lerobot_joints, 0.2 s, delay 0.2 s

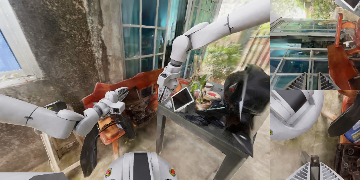R joints 52 -36 -144 -98 33 5 53, 301 -138 202, 17 15 -97, 71 66 23, 12. L joints -21 66 149 -135 0 37 47, 347 87 253, 87 -49 2, 2 -1 -100, 17. Base. Camera -240 23 548, 89 1 -45, 0 -100 -2
{"right_j1.pos": 52.2, "right_j2.pos": -35.5, "right_j3.pos": -143.9, "right_j4.pos": -98.4, "right_j5.pos": 33.3, "right_j6.pos": 5.0, "right_j7.pos": 53.5, "right_grip.pos": 10, "left_j1.pos": -21.3, "left_j2.pos": 65.8, "left_j3.pos": 149.1, "left_j4.pos": -135.5, "left_j5.pos": -0.4, "left_j6.pos": 36.9, "left_j7.pos": 46.5, "left_grip.pos": 14, "forward.pos": 0.0, "left.pos": 0.0, "turn_left.pos": 0.0}

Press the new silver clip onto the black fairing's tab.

{"right_j1.pos": 51.6, "right_j2.pos": -33.8, "right_j3.pos": -142.4, "right_j4.pos": -99.1, "right_j5.pos": 34.4, "right_j6.pos": 3.1, "right_j7.pos": 52.3, "right_grip.pos": 5, "left_j1.pos": -20.0, "left_j2.pos": 64.4, "left_j3.pos": 151.2, "left_j4.pos": -137.0, "left_j5.pos": 8.5, "left_j6.pos": 39.8, "left_j7.pos": 42.7, "left_grip.pos": 14, "forward.pos": 0.1, "left.pos": 0.0, "turn_left.pos": 0.0}
